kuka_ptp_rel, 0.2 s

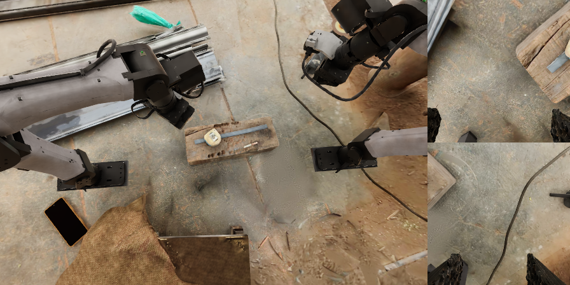R joints 32 77 72 -75 3 -22, 216 -280 310, 17 6 -98, 80 -60 10, 51. L joints -64 94 75 -67 -7 -25, 153 146 253, 13 -1 -99, -62 -78 -8, 86. Camera -88 65 828, 24 -6 -97, -8 -100 4

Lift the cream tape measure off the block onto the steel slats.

R: PTP_REL {A1 1.70, A2 1.12, A3 -1.08, A4 0.67, A5 -0.20, A6 -2.29}
R: GRIP(49.7)
L: PTP_REL {A1 -2.54, A2 4.98, A3 2.77, A4 1.27, A5 0.78, A6 0.12}
